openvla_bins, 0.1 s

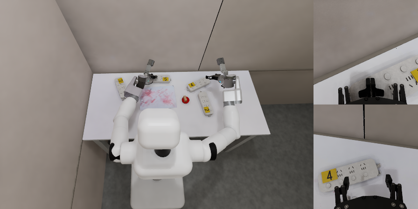R 425 -222 1346, -17 -28 94, 97 -21 12, 72. L -41 -254 1480, 27 -33 90, 93 33 -15, 0. Camera 1250, 1 -46 -89

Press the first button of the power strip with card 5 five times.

128 128 128 128 128 128 255 128 127 125 128 128 128 0
